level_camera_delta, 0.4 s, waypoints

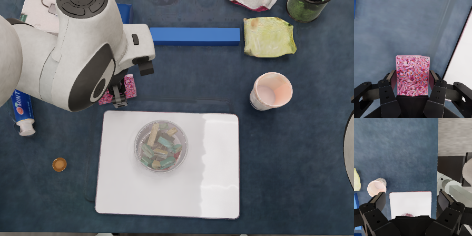R 245 476 122, 1 100 -2, -4 -2 -100, 85. L -129 766 299, 0 100 0, 25 0 -97, 54. Camera 781, 0 96 28, 100 0 0

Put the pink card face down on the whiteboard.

L498480496500500500492
